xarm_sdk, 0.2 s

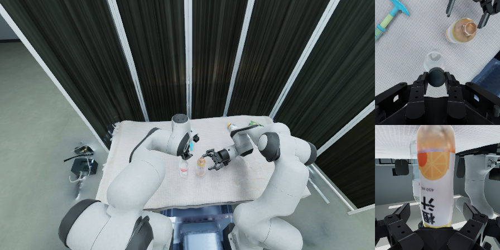R 388 -46 129, -41 91 0, -91 -41 0, 85. L 365 91 262, 0 -1 -100, -73 -68 0, 28. Camera -109 43 1116, 64 3 -77, 2 -100 -2
right.set_servo_cartesian([387.8, -46.1, 129.4, 73.6, 89.7, -172.2])
right.set_gripper_position(849)
left.set_servo_cartesian([364.9, 91.0, 262.1, 179.8, -0.3, -47.0])
left.set_gripper_position(282)

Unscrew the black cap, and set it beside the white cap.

right.set_servo_cartesian([401.5, -76.4, 139.1, 62.5, 89.5, -183.1])
right.set_gripper_position(850)
left.set_servo_cartesian([361.8, 121.9, 250.2, 180.2, -0.2, -47.1])
left.set_gripper_position(0)
